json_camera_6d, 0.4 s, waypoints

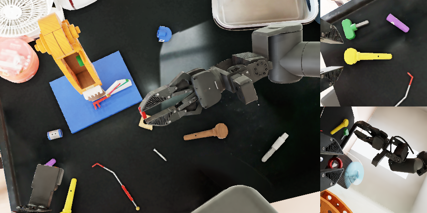R -28 10 756, -89 43 -11, -38 -86 -34, 27. L -235 272 823, -3 23 97, 98 18 -1, 46. Camera 928, 0 -18 -98
{"right": {"position": [-0.028, 0.010, 0.756], "rotation": [0.238, 0.263, -0.935, -0.378, -0.861, -0.339], "gripper": 0.027}, "left": {"position": [-0.235, 0.272, 0.823], "rotation": [0.175, -0.957, 0.231, 0.984, 0.177, -0.010], "gripper": 0.046}}

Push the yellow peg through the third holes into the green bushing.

{"right": {"position": [-0.028, 0.010, 0.756], "rotation": [0.239, 0.264, -0.934, -0.378, -0.861, -0.340], "gripper": 0.000}, "left": {"position": [-0.233, 0.273, 0.854], "rotation": [0.180, -0.957, 0.228, 0.983, 0.180, -0.021], "gripper": 0.047}}
